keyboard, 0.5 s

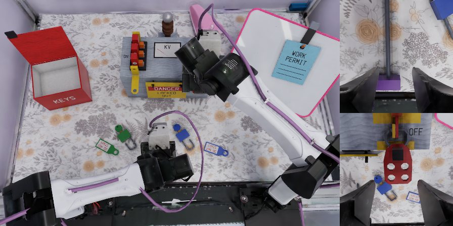R 90 674 311, 1 84 54, 100 0 -1, 61. L -29 830 110, 1 84 54, 100 -5 5, 45. Camera 893, 0 95 31, 100 0 0

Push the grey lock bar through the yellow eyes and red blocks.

L> w1
